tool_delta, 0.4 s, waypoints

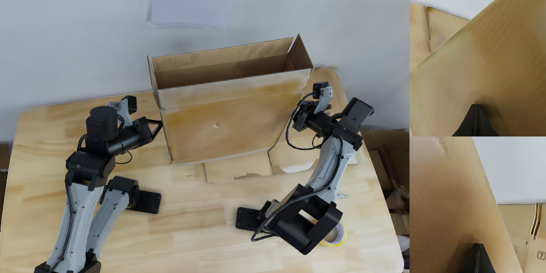R 246 723 388, -63 29 72, 75 44 49, 0. L -131 712 313, 62 52 59, 67 -74 -6, 0. Camera 970, 0 93 36, 100 0 0

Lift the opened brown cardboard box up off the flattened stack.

R509476526523499500500 L492513502496504501500
